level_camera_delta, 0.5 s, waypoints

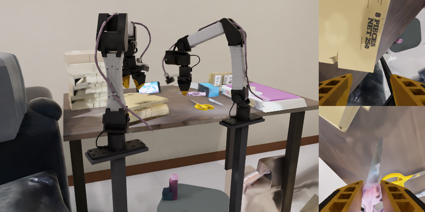R 126 331 1368, 2 100 -1, 15 1 99, 26. L -119 260 1197, 9 99 13, 82 0 -57, 58. Camera 433, 0 28 96, 100 1 0

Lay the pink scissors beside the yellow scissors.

R483502555502576501474 L500500500500500500501
